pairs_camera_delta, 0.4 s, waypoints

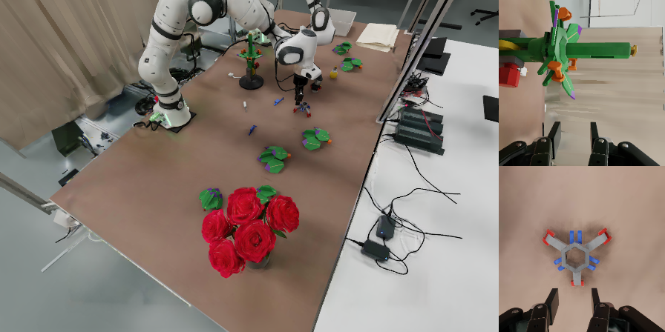R 261 -355 1246, 3 60 80, -2 80 -60, 42. L 119 -737 1343, -95 -9 28, -18 -60 -78, 36. Camera 866, -3 -60 -80

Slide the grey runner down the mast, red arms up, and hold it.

R: position x=+0 y=+20 z=+25 rotation rx=+0.0 ry=+0.0 rz=-0.1 grip=+1 | L: grip=-1
